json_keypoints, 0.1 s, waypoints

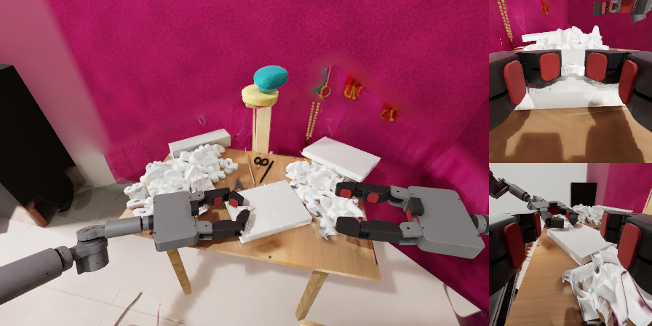R 547 -279 149, 29 95 -13, 96 -29 0, 106. L 621 -14 54, 29 -95 -13, -96 -28 -5, 3. Base. Camera 133 -2 668, 76 -1 -65, -1 -100 0
{"right": {"points": [512.4, -393.1, 163.9, 486.3, -261.0, 148.8, 607.0, -297.2, 149.0]}, "left": {"points": [586.5, 100.1, 70.0, 610.2, -17.0, 53.8, 632.0, -10.5, 54.8]}, "base": [0.0, 0.0, 0.000]}

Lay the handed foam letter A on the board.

{"right": {"points": [513.2, -394.0, 163.8, 486.9, -262.1, 148.1, 607.4, -297.8, 148.6]}, "left": {"points": [585.8, 98.5, 70.7, 610.8, -18.2, 54.3, 629.9, -12.5, 55.2]}}
